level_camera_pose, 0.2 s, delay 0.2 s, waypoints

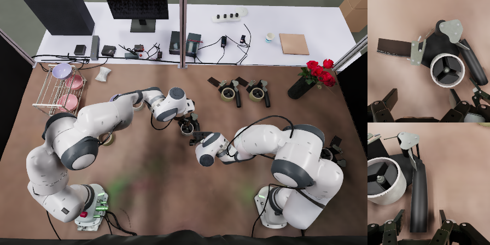R 118 1155 356, 0 83 56, 100 -1 1, 62. L -21 1054 434, 1 100 0, 88 -1 -48, 88. Camera 1182, 1 92 38, 100 -1 0
R530789339500583556600499501062 L495764359501600500588499452088

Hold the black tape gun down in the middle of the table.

R528789340500583555600500500062 L513773362499600500588501453088
